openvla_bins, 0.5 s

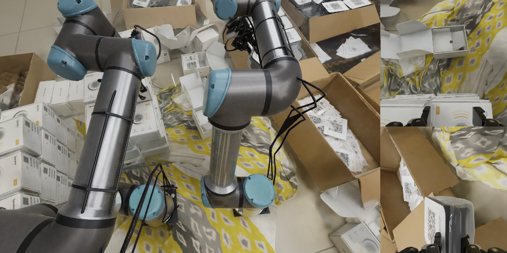R 287 -337 913, 62 57 53, -68 8 73, 26. L -170 -153 719, 27 39 88, 24 86 -46, 56. Camera 973, -2 -46 -89

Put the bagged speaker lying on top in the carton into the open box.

54 183 140 128 163 187 0 128 128 128 128 128 128 163
